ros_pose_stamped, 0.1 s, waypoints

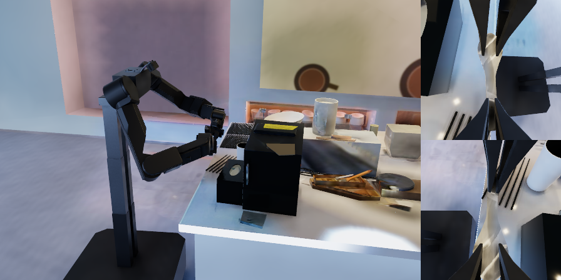R 371 -31 176, 0 71 -71, 100 1 1, 18. L 376 53 191, -18 -60 -78, -98 3 20, 7. Camera 579 -1764 887, -10 93 -34, 99 11 0
right_pose: {position: {x: 0.3711, y: -0.0306, z: 0.1762}, orientation: {x: -0.649, y: -0.657, z: -0.274, w: 0.268}}
right_gripper: {position: 0.0180}
left_pose: {position: {x: 0.3757, y: 0.0529, z: 0.1915}, orientation: {x: 0.678, y: -0.657, z: 0.151, w: 0.294}}
left_gripper: {position: 0.0069}

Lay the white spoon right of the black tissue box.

right_pose: {position: {x: 0.3720, y: -0.0313, z: 0.1767}, orientation: {x: -0.650, y: -0.657, z: -0.273, w: 0.268}}
right_gripper: {position: 0.0122}
left_pose: {position: {x: 0.3750, y: 0.0522, z: 0.1917}, orientation: {x: 0.677, y: -0.657, z: 0.153, w: 0.294}}
left_gripper: {position: 0.0001}
